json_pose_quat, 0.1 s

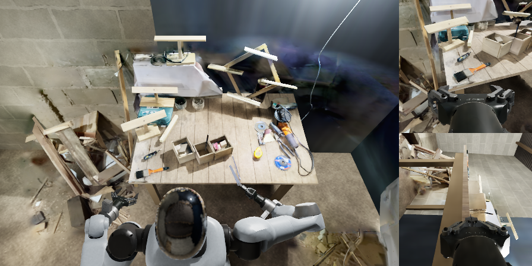R 395 -293 1, 64 77 1, -1 -1 100, 2. L 309 347 130, 79 -21 -58, -27 -96 -2, 102. Camera -146 -48 1369, 56 0 -83, 0 -100 0
{"right": {"position": [0.395, -0.293, 0.001], "rotation": [0.243, 0.240, 0.662, 0.667], "gripper": 0.002}, "left": {"position": [0.309, 0.347, 0.130], "rotation": [0.056, 0.880, -0.125, 0.455], "gripper": 0.102}}

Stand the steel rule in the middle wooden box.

{"right": {"position": [0.395, -0.294, 0.002], "rotation": [0.245, 0.241, 0.662, 0.666], "gripper": 0.000}}
